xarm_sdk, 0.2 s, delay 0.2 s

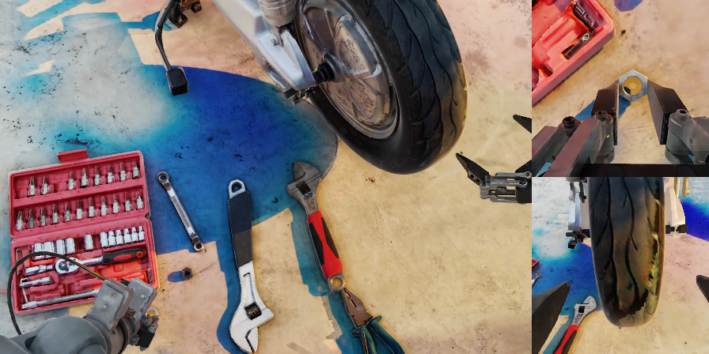R 449 -359 362, 84 34 -42, 38 -93 0, 101. L 381 155 20, 32 -26 -91, -64 -77 -1, 22. Camera 103 12 1191, 38 -8 -92, -20 -98 0
right.set_servo_cartesian([448.8, -359.3, 362.1, 179.4, -65.1, 22.8])
right.set_gripper_position(845)
left.set_servo_cartesian([381.4, 155.2, 19.6, -179.6, -24.2, -40.2])
left.set_gripper_position(189)

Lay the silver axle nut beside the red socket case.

right.set_servo_cartesian([448.7, -359.4, 362.2, 179.3, -65.1, 22.9])
right.set_gripper_position(850)
left.set_servo_cartesian([380.2, 153.0, 12.7, -179.7, -24.2, -40.1])
left.set_gripper_position(318)
